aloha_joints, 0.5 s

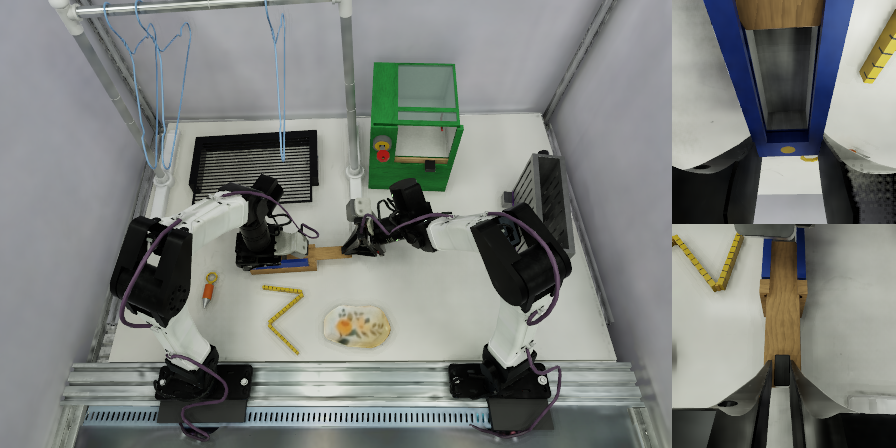R joints 29 105 50 13 -56 -38, 287 1 71, -5 93 -36, 100 6 1, 12. L joints -22 100 63 -54 -1 65, 276 233 43, -1 2 -100, -100 -3 1, 44. Camera -174 -13 980, 50 4 -87, 0 -100 -4
[-0.382, 1.744, 1.097, -0.943, -0.026, 1.143, 0.50, 0.509, 1.830, 0.864, 0.234, -0.984, -0.664, 0.13]

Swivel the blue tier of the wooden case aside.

[-0.381, 1.749, 1.099, -0.948, -0.023, 1.143, 0.00, 0.399, 1.769, 0.830, 0.044, -1.060, -0.812, 0.00]
